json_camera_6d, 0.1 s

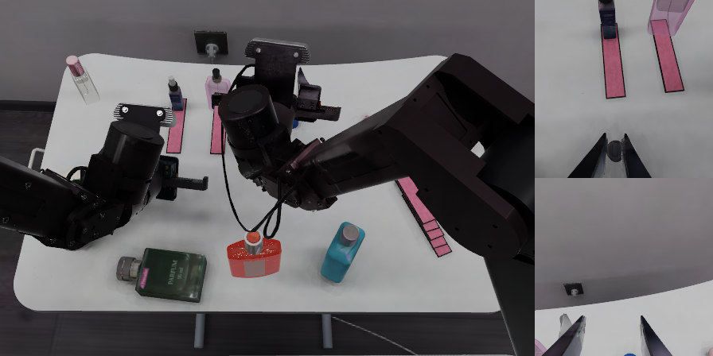R 23 -151 702, 16 -73 66, 99 14 -8, 42. L -158 -19 723, 10 -27 96, 99 12 -7, 13. Camera 691, 1 -45 -89
{"right": {"position": [0.023, -0.151, 0.702], "rotation": [0.035, -0.663, -0.748, 0.986, 0.144, -0.081], "gripper": 0.042}, "left": {"position": [-0.158, -0.019, 0.723], "rotation": [0.092, -0.956, -0.278, 0.991, 0.115, -0.067], "gripper": 0.013}}

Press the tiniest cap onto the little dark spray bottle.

{"right": {"position": [0.023, -0.151, 0.702], "rotation": [0.036, -0.663, -0.748, 0.986, 0.145, -0.081], "gripper": 0.042}, "left": {"position": [-0.161, -0.031, 0.712], "rotation": [0.237, -0.944, -0.229, 0.950, 0.274, -0.147], "gripper": 0.000}}
